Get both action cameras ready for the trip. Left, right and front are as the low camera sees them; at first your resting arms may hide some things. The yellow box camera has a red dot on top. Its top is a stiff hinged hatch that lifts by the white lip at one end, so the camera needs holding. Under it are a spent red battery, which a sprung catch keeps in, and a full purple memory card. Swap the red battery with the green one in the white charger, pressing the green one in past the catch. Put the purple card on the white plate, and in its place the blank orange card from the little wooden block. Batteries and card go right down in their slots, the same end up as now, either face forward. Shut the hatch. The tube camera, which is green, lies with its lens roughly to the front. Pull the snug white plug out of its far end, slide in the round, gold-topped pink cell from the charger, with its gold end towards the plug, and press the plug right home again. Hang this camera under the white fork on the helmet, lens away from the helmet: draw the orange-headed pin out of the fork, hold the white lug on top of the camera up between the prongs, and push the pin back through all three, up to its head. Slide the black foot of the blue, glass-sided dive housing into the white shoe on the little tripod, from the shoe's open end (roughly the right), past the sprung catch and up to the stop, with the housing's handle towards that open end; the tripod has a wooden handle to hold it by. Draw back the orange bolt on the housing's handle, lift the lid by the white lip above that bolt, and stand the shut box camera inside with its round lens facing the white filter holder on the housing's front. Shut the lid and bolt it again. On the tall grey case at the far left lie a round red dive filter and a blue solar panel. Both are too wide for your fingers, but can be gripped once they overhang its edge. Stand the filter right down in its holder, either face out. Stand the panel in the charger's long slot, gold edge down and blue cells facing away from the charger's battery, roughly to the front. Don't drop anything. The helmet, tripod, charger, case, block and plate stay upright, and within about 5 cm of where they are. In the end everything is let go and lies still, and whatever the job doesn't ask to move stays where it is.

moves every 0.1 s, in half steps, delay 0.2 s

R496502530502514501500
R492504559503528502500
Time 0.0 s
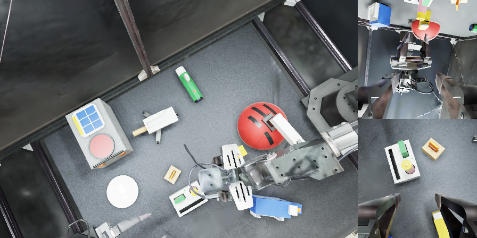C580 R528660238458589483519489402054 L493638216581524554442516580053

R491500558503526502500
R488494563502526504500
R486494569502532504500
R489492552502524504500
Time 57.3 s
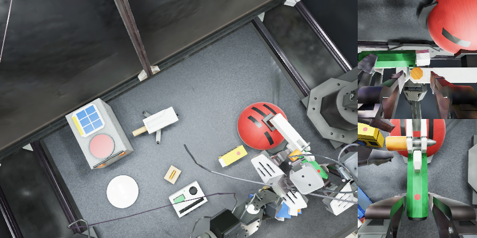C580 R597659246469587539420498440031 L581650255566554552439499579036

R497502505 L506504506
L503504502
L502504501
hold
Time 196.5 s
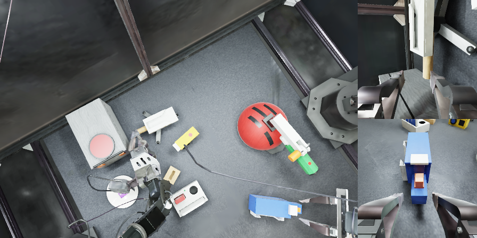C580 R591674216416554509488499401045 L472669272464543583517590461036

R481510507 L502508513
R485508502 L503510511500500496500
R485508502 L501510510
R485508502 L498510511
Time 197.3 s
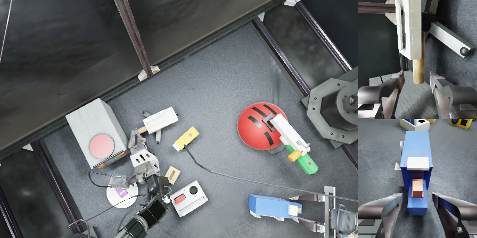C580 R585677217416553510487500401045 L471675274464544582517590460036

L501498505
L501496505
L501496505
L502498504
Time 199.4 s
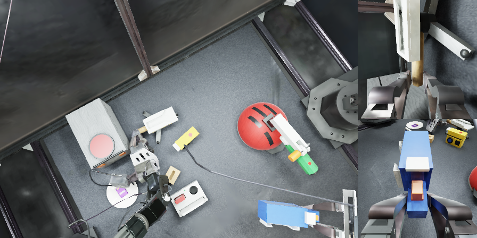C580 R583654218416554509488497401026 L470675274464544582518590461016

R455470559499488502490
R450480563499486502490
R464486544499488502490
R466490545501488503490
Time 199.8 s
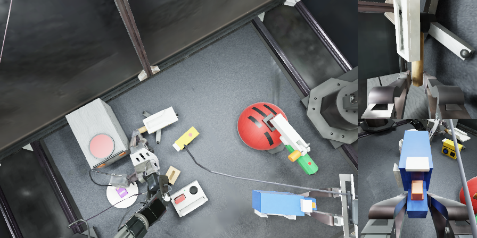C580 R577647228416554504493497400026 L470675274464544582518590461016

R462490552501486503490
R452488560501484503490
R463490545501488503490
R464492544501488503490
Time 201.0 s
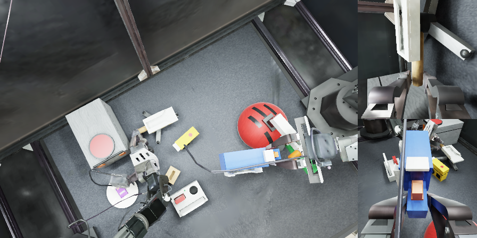C580 R556643256416552487513497401026 L470675274464544582518590461016

R457492539503486499490
R445490556500488500490
R454488540499492502490
R455486538499488502490
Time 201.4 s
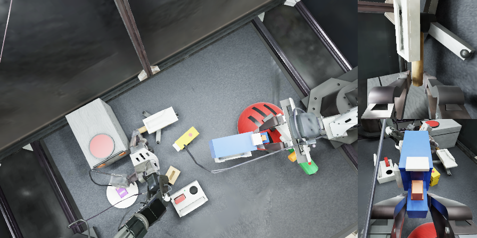C580 R549644266417553483519499402026 L470675274464544582518590461016

R452486541499482502490
R444484557499482502490
R456484546499488502490
R456482541498488503490
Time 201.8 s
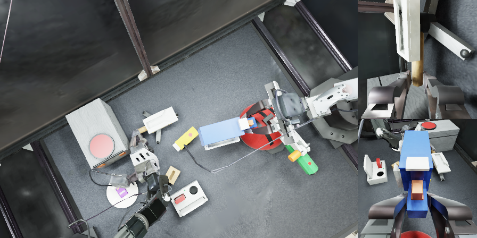C580 R542643275419554478526500404026 L470675274464544582518590461016

R451482545498484503490
R445482560498484503490
R456484548498490503490
R453490542498490503490
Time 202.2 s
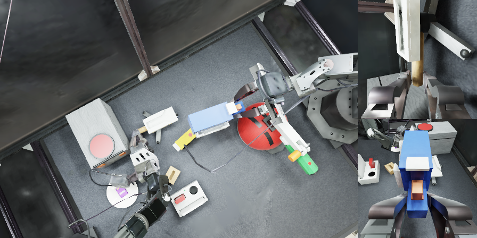C580 R536643285421554472533500406026 L470675274464544582518590461016

R447494545498486503490
R445498551498486503490
R449518541498492503490
R450536524498494503490
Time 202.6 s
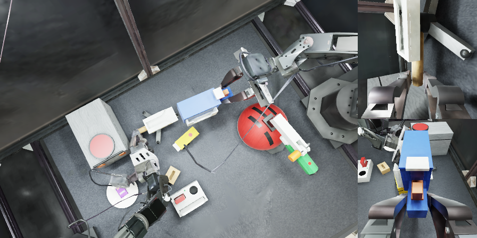C580 R529644294423555467540500408026 L470675274464544582518590461016

R464524509497496505490
R474522496497498505490
R481524489497498505490
R483528485
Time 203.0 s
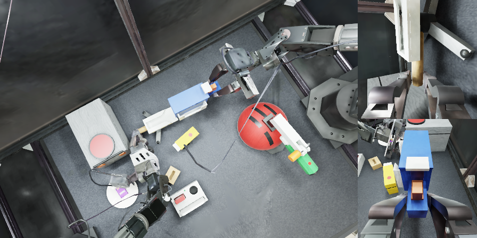C580 R524651298425556464543500410026 L470675274464544582518590461016

R488520481
R489516484
R490516489
R491514492
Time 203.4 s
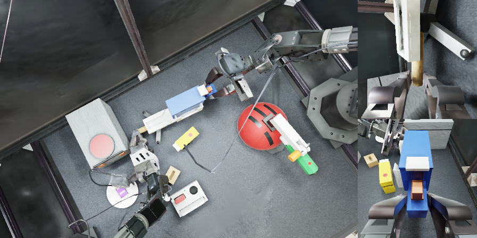C580 R521657298425555464543501410026 L470675274464544582518590461016

R489508491
R490506489
R490506489
R490508489496500502490
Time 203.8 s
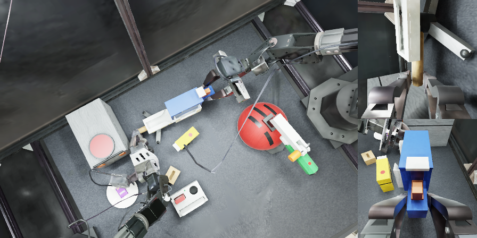C580 R521661298425556464543500410026 L470675274464544582518590461016

R491504488
R493498489
R493492489
R495490490
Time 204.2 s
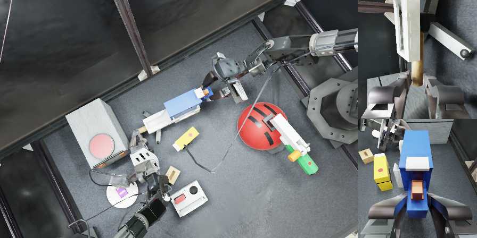C580 R520663298425556465543500410026 L470675274464544582518590461016

R495492490
R495490490
R496492491
R496494495
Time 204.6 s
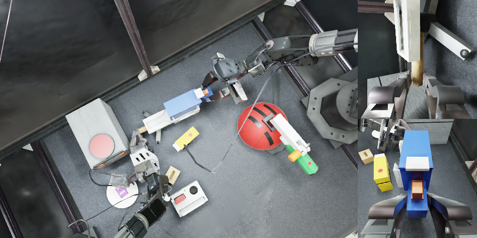C580 R520663298425555464542499409026 L470675274464544582518590461016

R497494498
R498496499
hold
hold
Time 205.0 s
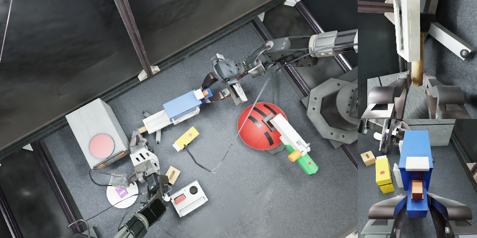C580 R519663297424554463543499410026 L470675274464544582518590461016

R493500500
R487500502502498504490
R486500501
R486506501502498504490
R487510499
R491510499
R490506497
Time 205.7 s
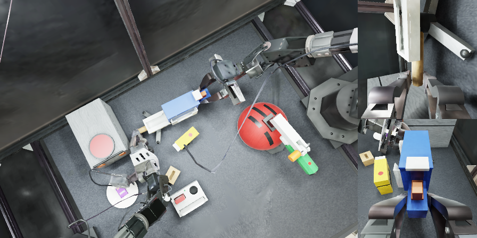C580 R518663297424554463544501410026 L470675274464544582518590461016

R484500495
R481500493
R481500493
R483500497
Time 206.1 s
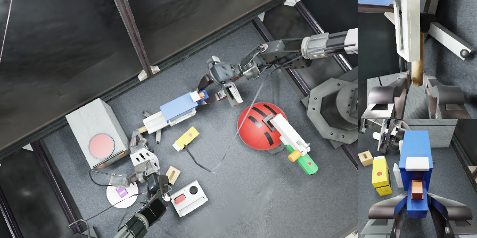C580 R516664296424553463544501410026 L470675274464544582518590461016

R483498494
R482500496
R480500495
R481500493
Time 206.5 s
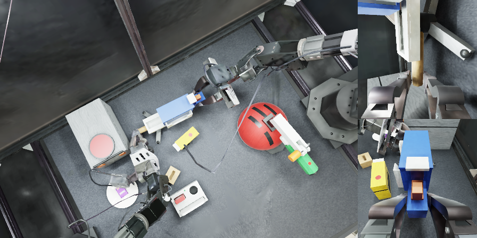C580 R514664295424553463545502411026 L470675274464544582518590461016

R482498496
R483498494
R480498490
R478498489 L505498499
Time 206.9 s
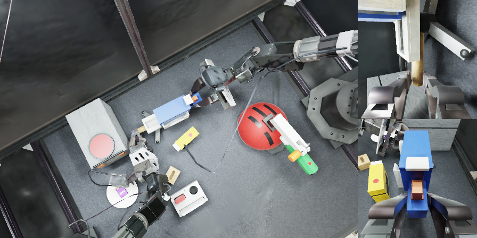C580 R512665294424553463545502410026 L470675275463544582519590461016

R477498484 L508498498
R479498480 L513498498
R479498478499498502490 L517498499500506500490
R477498477 L520498498500508500490
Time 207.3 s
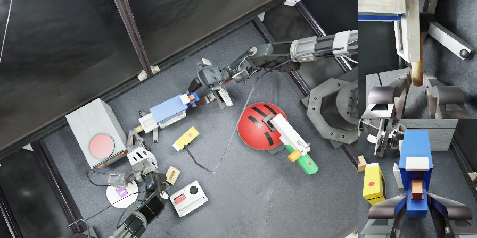C580 R510665294424554464543502410026 L468675275461544581520590461016

R473496472 L522498499500508500490
R500500500500500500490 L524496498500508500490
R500500500 L527496498502510501490
L530496497502510501490
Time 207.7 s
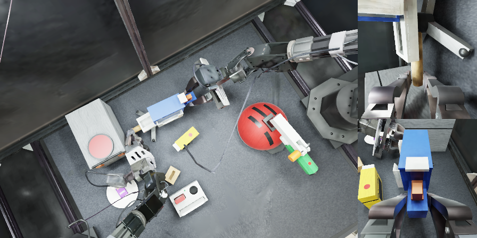C580 R508665295423553465542502409026 L466676275459544580520590461016

L528496496500510500490
L530496497500510500490
R511498497 L535496496500512500490
R520498498501500498490 L540496492500514500490
R520498498 L539496493503512499490
R518496501 L533496492501510498490
R517496506501500498490 L530496493501508498490
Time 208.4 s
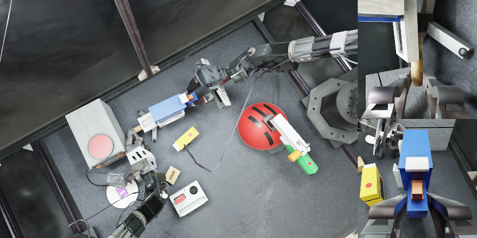C580 R509665295423554465542501409026 L467676275460544581519590461016

R520496510 L526498495501508498490
R515496509 L521498496501506498490
R515500509502502497490 L514498497
R517502510 L510498499
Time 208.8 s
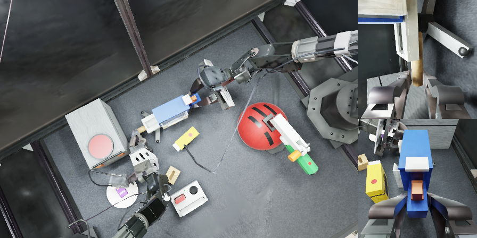C580 R511666294424554464543500410026 L470675274463544582518590460016

R518504509 L507498500
R513502510 L505498499
R510502511 L505498499
R507502511 L504498498
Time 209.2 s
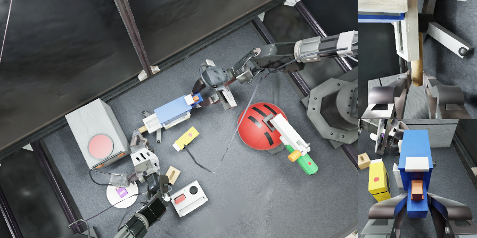C580 R513666294425555464543500410026 L471675275464543583517590460016

R508502510 L504498498
R508502510 L505498499
R505502510 L504498498
R504502509 L504498498
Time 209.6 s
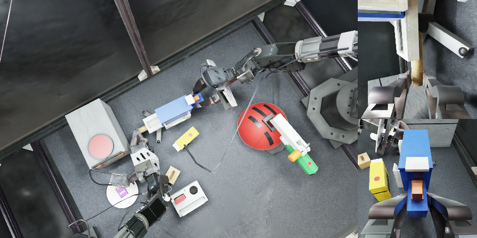C580 R513666294425555464543500410026 L471675275464543583517590460016

R501502505
R500502504 L504500498
R500502504 L503498499
hold
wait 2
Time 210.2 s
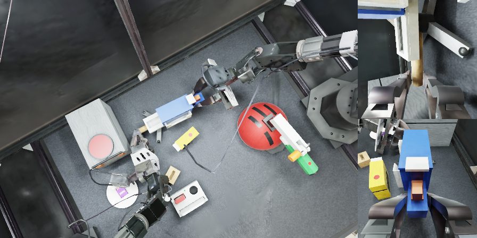C580 R514666295425555464543500410026 L471675275464543583517590460016

hold
R497504498499498497490 L504498500
R491504492 L507496500498502499490
R487504490500494500490 L512494500
R483508485498494499490 L511492502498502496490
R484508481497492501490 L515490502
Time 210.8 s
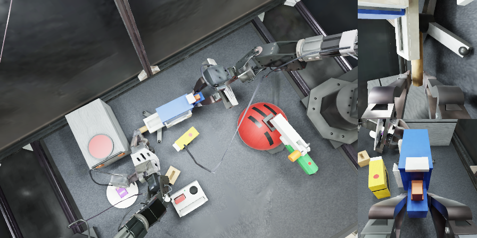C580 R514666295425556464543501410026 L471675274465544583518590460016

R488508481498494499490 L513490506
R485508482 L512490507
R482508480498494499490 L510490506
R480508479 L510490506
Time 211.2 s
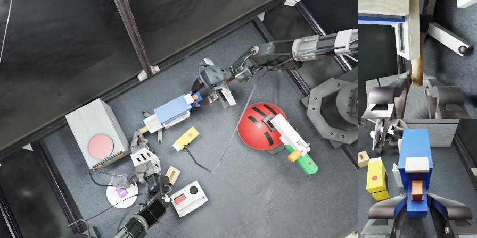C580 R512666295426556463545500411026 L472675274465546582520589458016

R485506479 L510490506
R500500500500500500490 L500500500500500500490
R500500500 L500500500
hold
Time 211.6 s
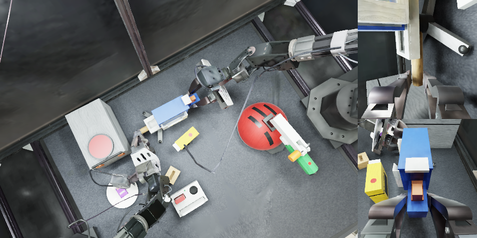C580 R510666294426556462546500411026 L472675274465546582520589458016

hold
R495500492500498500490 L504498500
R494498487500496500490 L509498501500502500490
R490498482501494498490 L512498500
R487498478503492499490 L513496501501504498490
R487496478502492501490 L513496501
R484498476500494500490 L515496502
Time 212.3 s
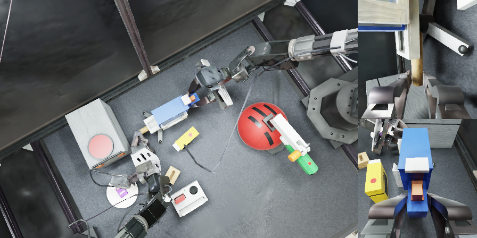C580 R510666294427556462546500411026 L472675274465546581520589458016

R480498471 L518496501503506499490
R479498469 L521494501501506498490
R480498471 L521494501501506498490
R480500471 L518496501
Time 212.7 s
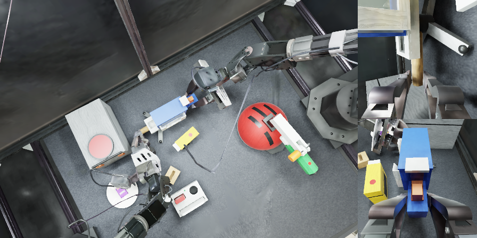C580 R509666294427557462548501412026 L472675274465546582520589458016

R477500472 L517496503
R476498474 L513496501
R479500473 L513496501
R478498475 L512496500
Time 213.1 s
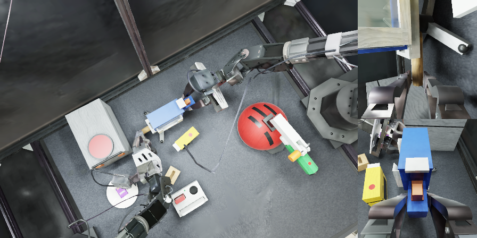C580 R507666292428557461548502412026 L473675274467547582520588458015

R478498475 L509496501
R476498474 L509496501
R479498473 L506498501
R478496475 L503498502
